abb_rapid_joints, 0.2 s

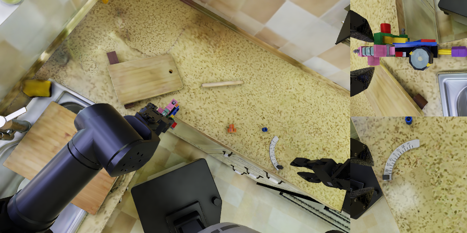R joints 72 -26 -64 -139 -155 28 -84, 81 -459 115, 0 0 -100, -96 -28 0, 41. L joints -82 31 -73 -96 -80 -72 -24, 475 -11 172, 25 -38 -89, 84 54 1, 47. Camera 363 79 799, 13 -20 -97, -36 -92 14
T_ROB_R: MoveAbsJ [72.0,-26.1,-64.4,-138.7,-155.0,27.9,-83.6], vmax, fine, tool0;
T_ROB_R: g_MoveTo 40.9;
T_ROB_L: MoveAbsJ [-81.8,30.7,-73.5,-96.4,-79.8,-72.3,-23.8], vmax, fine, tool0;
T_ROB_L: g_MoveTo 47.4;

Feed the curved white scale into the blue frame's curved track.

T_ROB_R: MoveAbsJ [71.8,-26.2,-63.4,-138.3,-153.9,27.9,-83.1], vmax, fine, tool0;
T_ROB_R: g_MoveTo 35.5;
T_ROB_L: MoveAbsJ [-82.1,31.0,-73.3,-96.7,-78.9,-72.5,-24.3], vmax, fine, tool0;
T_ROB_L: g_MoveTo 48.6;
